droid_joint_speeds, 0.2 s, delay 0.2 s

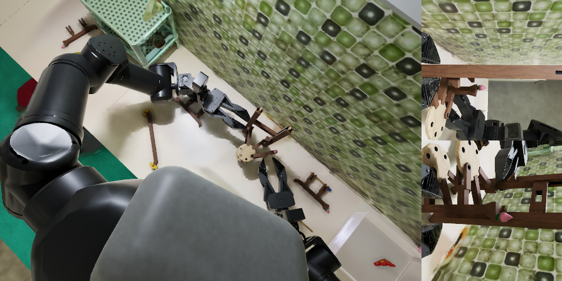R joints 127 -120 -57 -103 -39 -38 -23, 331 -80 75, 61 74 -28, 78 -63 2, 30. L joints 132 132 73 -70 66 -56 -41, 368 58 118, 13 -99 0, -99 -13 0, 16. Camera 160 37 851, 11 10 -99, 67 -74 0

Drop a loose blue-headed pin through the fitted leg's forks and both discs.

[-0.69, 0.69, 0.02, -0.51, -0.18, 1.03, 0.78, 0.67, 0.00, 0.00, 0.00, 0.00, 0.00, 0.00, 0.00, 1.00]
